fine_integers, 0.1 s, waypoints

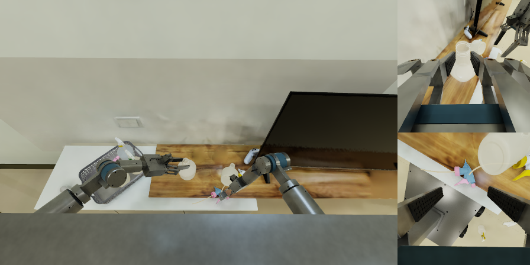R 355 -149 107, 3 20 -98, 49 -85 -16, 92. L 456 63 240, 37 -68 -64, -88 -48 1, 34. Base. Camera 53 0 1040, 59 0 -81, 0 -100 0
35465,-14929,10677,-28534,-7495,-1236,9222,45564,6293,24035,21595,-12703,10074,3380,0,0,0

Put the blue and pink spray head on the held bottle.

35464,-14930,8676,-28470,-7533,-1378,9340,45493,6215,24040,21592,-12765,10083,2718,-18,27,-5
